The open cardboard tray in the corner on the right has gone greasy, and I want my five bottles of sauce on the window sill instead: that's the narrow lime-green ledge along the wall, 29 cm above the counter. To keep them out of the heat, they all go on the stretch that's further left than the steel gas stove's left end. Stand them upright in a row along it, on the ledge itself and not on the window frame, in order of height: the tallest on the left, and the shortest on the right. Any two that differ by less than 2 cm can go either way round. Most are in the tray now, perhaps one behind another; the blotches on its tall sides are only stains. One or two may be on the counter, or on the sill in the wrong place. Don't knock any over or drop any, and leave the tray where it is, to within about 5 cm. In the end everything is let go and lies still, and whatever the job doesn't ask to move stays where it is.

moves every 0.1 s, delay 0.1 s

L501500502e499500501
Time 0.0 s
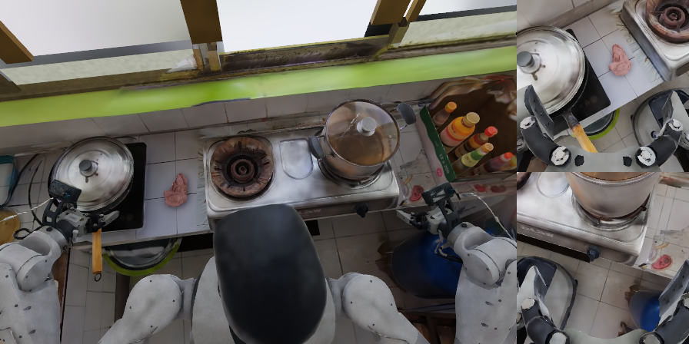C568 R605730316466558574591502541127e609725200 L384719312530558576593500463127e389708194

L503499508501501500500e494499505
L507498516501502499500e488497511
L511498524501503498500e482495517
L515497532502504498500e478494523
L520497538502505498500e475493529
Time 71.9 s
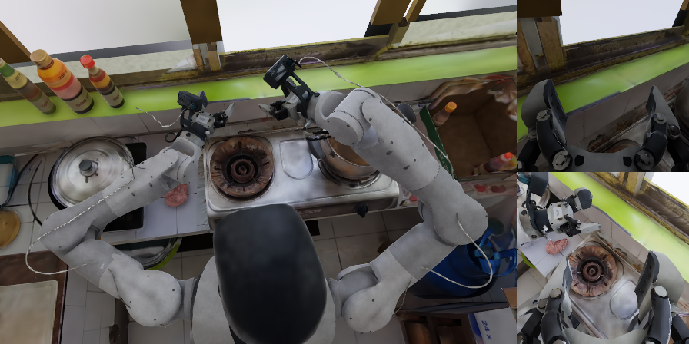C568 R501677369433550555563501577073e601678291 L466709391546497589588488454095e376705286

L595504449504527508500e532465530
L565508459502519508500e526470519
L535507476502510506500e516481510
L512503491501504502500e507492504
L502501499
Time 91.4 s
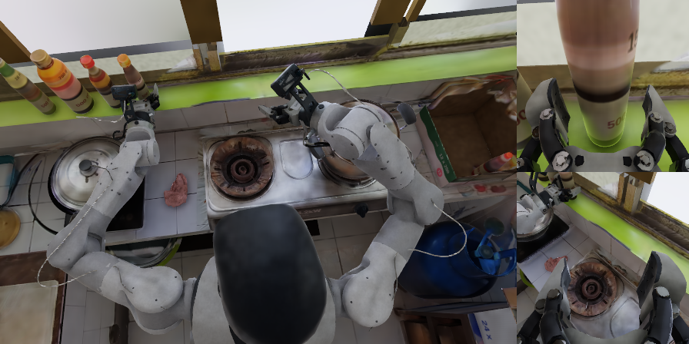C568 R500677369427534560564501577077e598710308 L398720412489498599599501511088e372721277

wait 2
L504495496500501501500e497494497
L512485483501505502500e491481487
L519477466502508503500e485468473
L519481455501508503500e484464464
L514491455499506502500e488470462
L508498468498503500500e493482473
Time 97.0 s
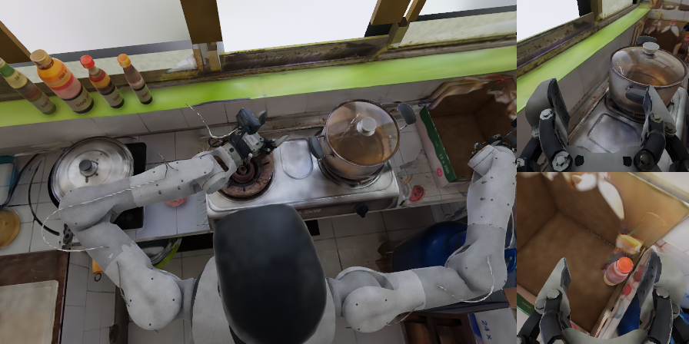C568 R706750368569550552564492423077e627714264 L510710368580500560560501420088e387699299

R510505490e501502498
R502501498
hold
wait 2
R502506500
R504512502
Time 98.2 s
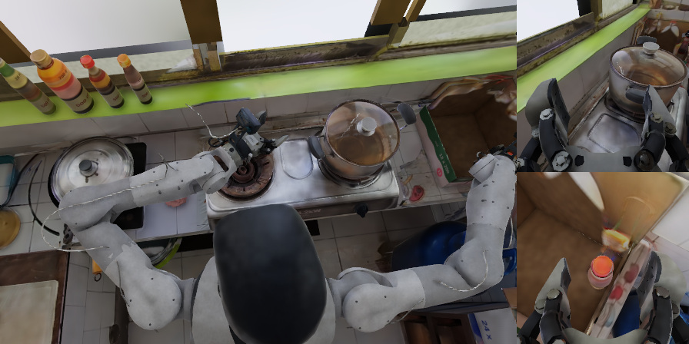C568 R712759365572549549560492420077e627715266 L510710368580500560560501420088e387699299

R503509501
R503511503
R503513503
R503512502
R503510502
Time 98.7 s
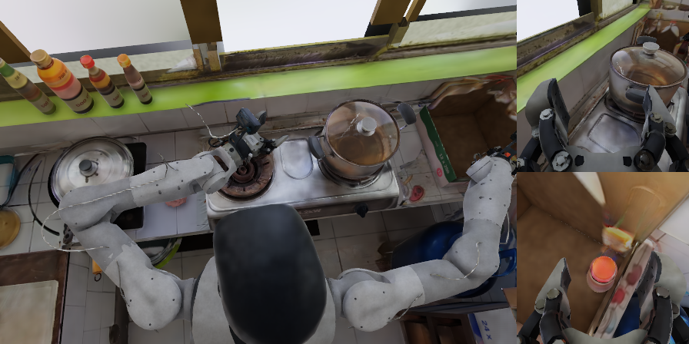C568 R714764366572549549560492420077e626715269 L510710368580500560560501420088e387699299

R503509502
R502508502
R502507502
R501505502
R501502501499499500460
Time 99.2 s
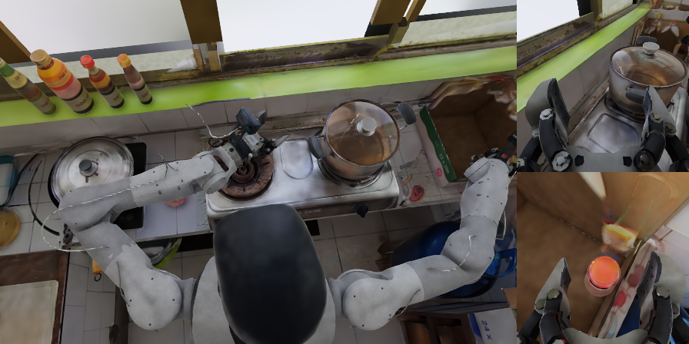C568 R715769366572550549560492420077e625716273 L510710368580500560560501420088e387699299

R500500501500499500460
R500500501500500500460
R500500500500500500460
R500500500500500500467
R500500500500500500469
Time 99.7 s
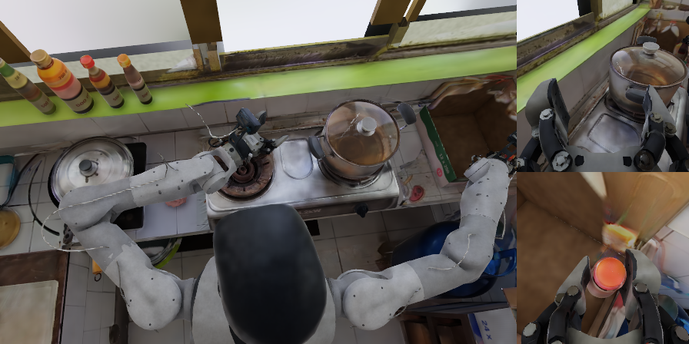C568 R715769367572550549561491421032e625716273 L510710368580500560560501420088e387699299

R500500500500500500469
R500500500500500500469
R500494500
R500488500
R500483501
R500483501
R500488501
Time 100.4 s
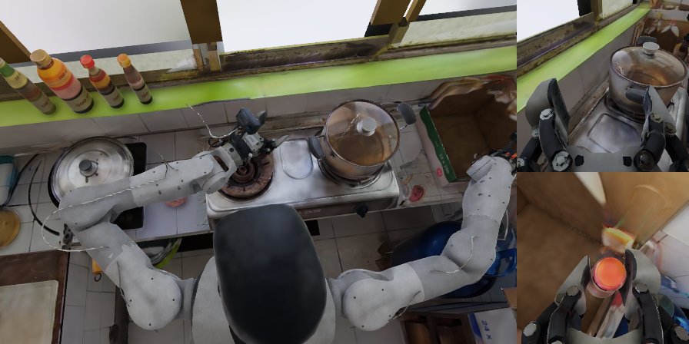C568 R715765367571550549561491421032e625715272 L510710368580500560560501420088e387699299

R501495500
hold
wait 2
R494494506500499501490e500498500
R477477523501494503490e499492501
R453451544503488504490e498483502
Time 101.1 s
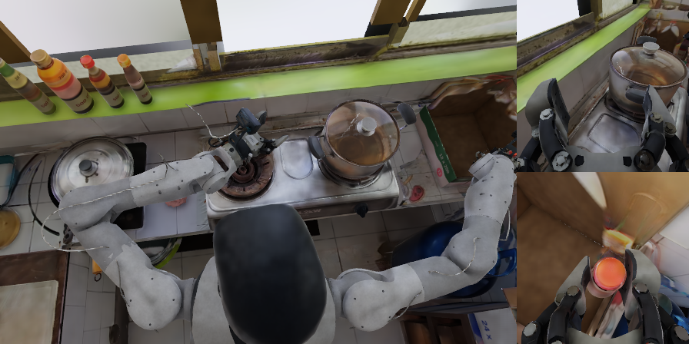C568 R713762368570551550562491422032e625713272 L510710368580500560560501420088e387699299

R434423555505484504490e497476502
R425402550505482502490e497471499
R425388535505482498490e497469494
R429384518505484495490e497469490
R440393501505488494490e497472488
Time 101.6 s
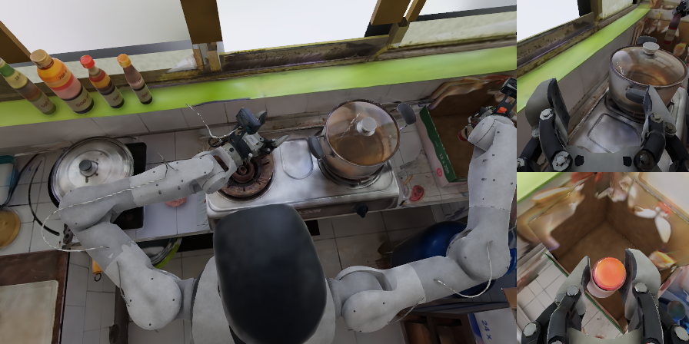C568 R680721388552551568581495441032e624702271 L510710368580500560560501420088e387699299

R455414492505492494490e498479488
R474446491503495496490e498487492
R489477496502498498490e499494497
R497493500
R499498501
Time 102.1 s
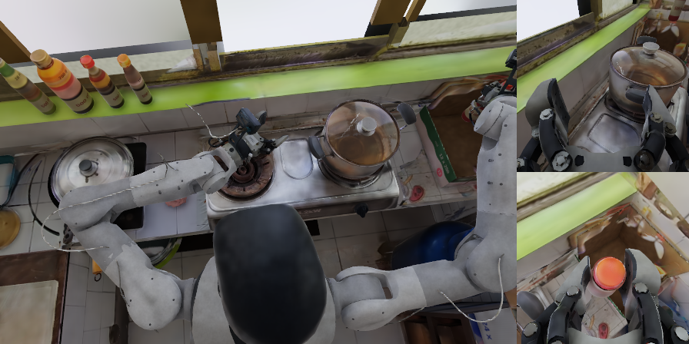C568 R665692386548545575586492450032e623694267 L510710368580500560560501420088e387699299

R499498500
R499497500
R500497501
R500498501
hold
hold
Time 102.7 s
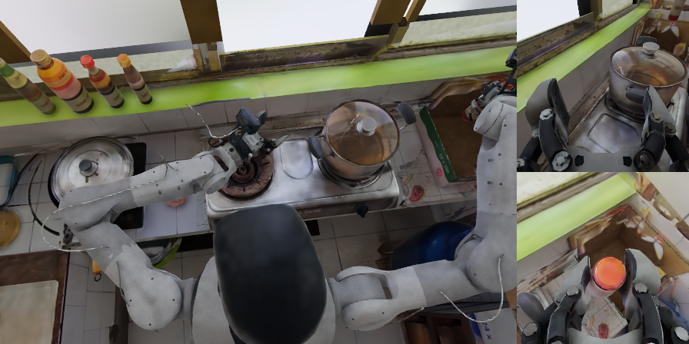C568 R665692387548544576586492450032e623694267 L510710368580500560560501420088e387699299

hold
R495499502499499500490e499499501
R482495508499496499490e498497504
R464491515499492498490e496496508
R443488521499488498490e494495512
R425487525499484498490e492494516
R408488526498480497490e490493520
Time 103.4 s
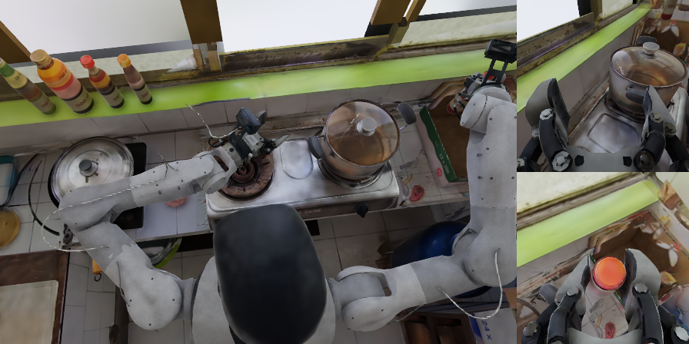C568 R647688394539544581592489462032e621692271 L510710368580500560560501420088e387699299

R395491524497478496490e487494524
R383494518497476497490e485497527
R375499510497474498490e484500529
R371503500496472498490e482503531
R371506489496471498490e481506532
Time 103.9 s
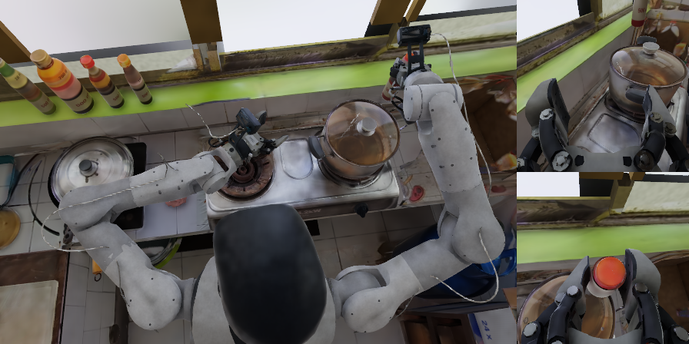C568 R589684404505547588599483503032e614690284 L510710368580500560560501420088e387699299

R376506479497471500490e480510531
R385507469497472501490e480513530
R398506461497473501490e480516528
R411504456497475502490e480518526
R425501456498478504490e482519522
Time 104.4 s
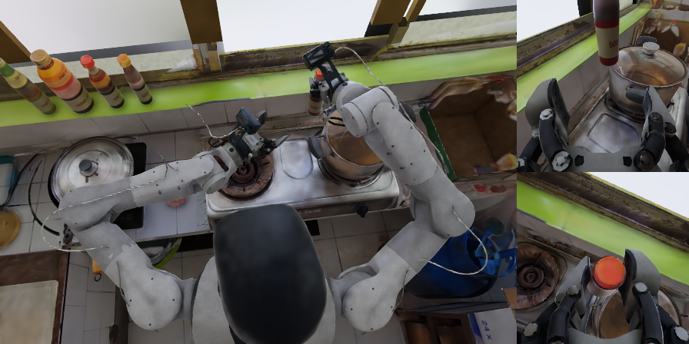C568 R534687392467552579587484547032e605695298 L510710368580500560560501420088e387699299

R440499457499480504490e484519519
R455498461499483504490e486518515
R467497468499487504490e488515512
R478498477499491503490e491511508
R488499487499494501490e495507505
